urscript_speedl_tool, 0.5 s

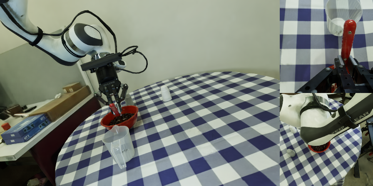R -158 220 560, 3 84 -54, -100 -3 -9, 14. Camera 326, -10 31 95, 95 31 0

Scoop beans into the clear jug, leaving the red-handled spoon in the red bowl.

speedl(in_tool([-0.054, 0.000, -0.032, 0.00, -0.04, -0.01]), a=5)
rq_move(254)
